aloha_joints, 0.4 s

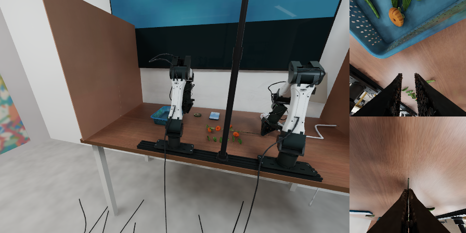R joints -9 109 63 -50 -18 74, 302 -245 21, -4 31 -95, -99 -12 0, 1. L joints 1 112 89 -76 0 -56, 328 256 108, -15 -1 -99, 83 -55 -12, 27. Camera -597 77 459, 89 25 -38, 27 -96 0
[0.018, 1.957, 1.552, -1.327, 0.003, -0.977, 0.29, -0.152, 1.903, 1.104, -0.867, -0.313, 1.285, 0.01]

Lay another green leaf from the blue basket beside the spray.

[0.330, 2.130, 1.791, -1.449, -0.053, -1.140, 0.28, -0.152, 1.903, 1.104, -0.867, -0.313, 1.285, 0.00]
